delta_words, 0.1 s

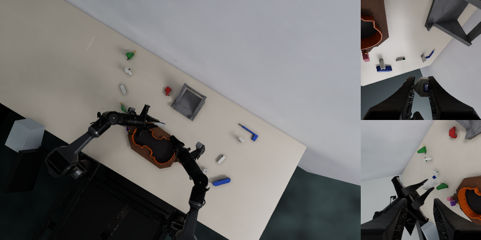R -36 1035 -5, -53 38 76, 14 92 -37, 36. L -127 1099 77, 79 61 -6, 33 -34 88, 20. Camera 1314, -1 100 8, 100 1 0

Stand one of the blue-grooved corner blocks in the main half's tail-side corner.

R left 6 down 1 near 1 ccw 1 tipleft 1 open 1 L right 2 up 19 near 17 tipnear 11 ccw 6 tipright 4 close 20
